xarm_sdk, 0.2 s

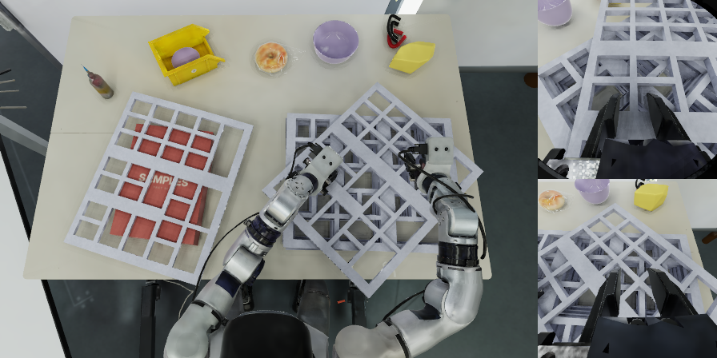R 406 -326 152, 77 3 -63, 3 -100 -1, 35. L 394 -138 92, 54 -57 -62, -72 -69 1, 35. Camera 149 2 880, 26 1 -97, 1 -100 -1
right.set_servo_cartesian([405.8, -326.2, 151.9, -179.4, -50.8, 1.3])
right.set_gripper_position(357)
left.set_servo_cartesian([394.1, -138.3, 91.7, 179.5, -51.6, -46.0])
left.set_gripper_position(358)

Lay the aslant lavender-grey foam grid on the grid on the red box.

right.set_servo_cartesian([405.8, -326.2, 151.8, -179.5, -50.8, 1.4])
right.set_gripper_position(361)
left.set_servo_cartesian([392.3, -138.7, 87.9, 178.7, -51.0, -45.0])
left.set_gripper_position(132)
